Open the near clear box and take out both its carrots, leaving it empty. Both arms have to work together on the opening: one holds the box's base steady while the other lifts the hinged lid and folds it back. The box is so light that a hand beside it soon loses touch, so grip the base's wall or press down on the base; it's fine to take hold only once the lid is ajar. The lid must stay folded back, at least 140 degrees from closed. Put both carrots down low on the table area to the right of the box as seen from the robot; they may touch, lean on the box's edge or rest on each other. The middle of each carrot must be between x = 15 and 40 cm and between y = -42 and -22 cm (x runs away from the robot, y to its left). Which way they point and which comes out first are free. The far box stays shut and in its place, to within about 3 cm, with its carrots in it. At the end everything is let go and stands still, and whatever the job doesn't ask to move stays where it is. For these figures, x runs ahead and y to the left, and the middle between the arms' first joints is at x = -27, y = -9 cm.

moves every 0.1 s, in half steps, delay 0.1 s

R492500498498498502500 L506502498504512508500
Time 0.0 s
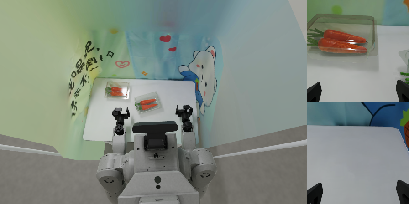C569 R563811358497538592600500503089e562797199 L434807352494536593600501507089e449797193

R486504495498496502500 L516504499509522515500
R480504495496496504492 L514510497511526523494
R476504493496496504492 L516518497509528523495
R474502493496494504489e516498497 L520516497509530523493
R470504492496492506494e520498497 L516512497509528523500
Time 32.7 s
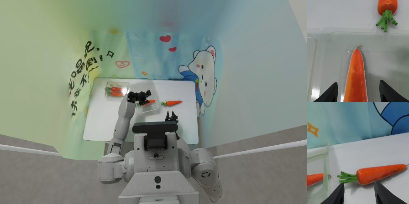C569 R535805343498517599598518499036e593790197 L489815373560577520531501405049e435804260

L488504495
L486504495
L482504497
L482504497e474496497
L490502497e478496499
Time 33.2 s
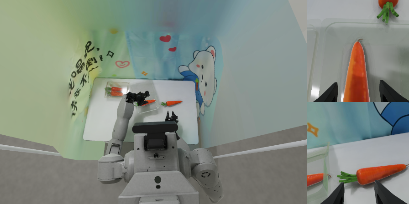C569 R535805343498517599598518499036e593790197 L486816372560577520531501405049e433804259

L490500499
L500498498
L506498498
L504498498
L504498498
L504498498
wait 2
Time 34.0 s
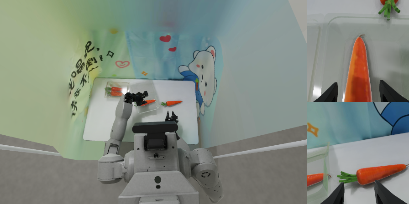C569 R535805343498517599598518499036e593790197 L484816372560577521531501405049e429803259

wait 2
L502514502495502512500
L506528502493504524500
L506532506492506530500
L495532514492504532500
L489534513493502524500
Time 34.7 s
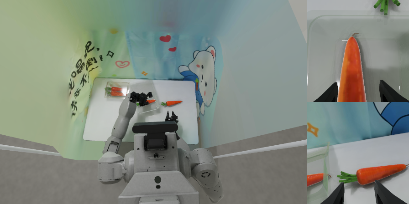C569 R535805343498517599598518499036e593790197 L488821371549586514528500404049e428802263

L491528512497500514500
L494528504498500508500
L494526500498500506500
L496520502
L494516504
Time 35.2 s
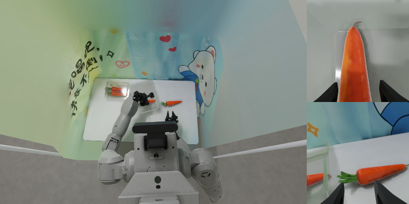C569 R535805343498517599598518499036e593790197 L487828372540591511527499404049e427800267

L496518502
L496518502
L496520500
L496512500
L498506500
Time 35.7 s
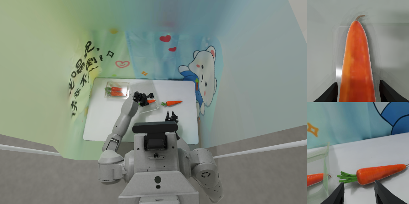C569 R535805343498517599598518499036e593790197 L487831372539591511527500404049e427801267

L498504502
L496502502500500500460
L496502502500500500460
L498500502500500500465
L498500500500500500470
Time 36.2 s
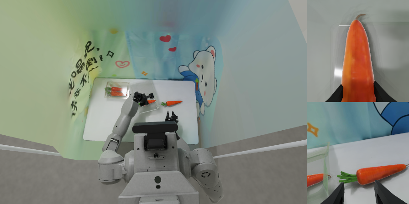C569 R535805343498517599598518499036e593790197 L487832372539591511527500404031e427801267

L500500500500500500470
L498500500500500502470
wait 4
L500476502502500496490
L500450502503500490490
L502418500505500484490
L500398502505500482490
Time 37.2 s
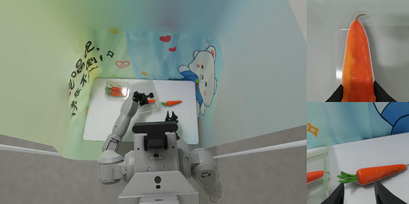C569 R535805343498517599598518499036e593790197 L487827372542590512527500404031e427801267

L524406507505502484490
L547418517505502486490
L567452522505502490490e520492541
L581480520502504494490e530492540
L579500518
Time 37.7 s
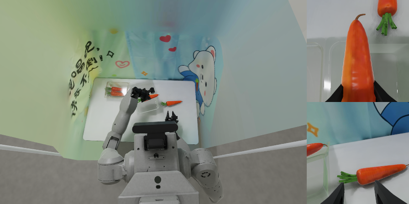C569 R535805343498517599598518499036e593790197 L495809376552584515526501403031e429799273

L547502513
L549500513500504498490
L563502515
L571504524
L557498511
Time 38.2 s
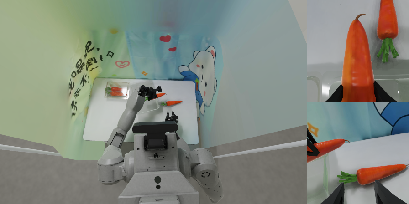C569 R535805343498517599598518499036e593790197 L509811379552584513524500403031e437798279

L555498511500504500490
L561504517
L569504528500502500490
L555496513
L558500509e551494511
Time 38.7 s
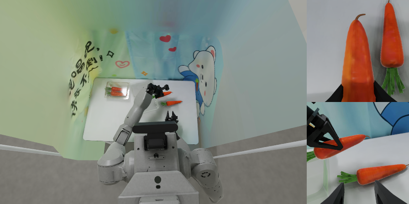C569 R535805343498517599598518499036e593790197 L523812384552584512523500403031e448797284

L561512515500504500490e557492513
L567520518
L567526514500504504490
L561538513500504508490
L543534510498502506490
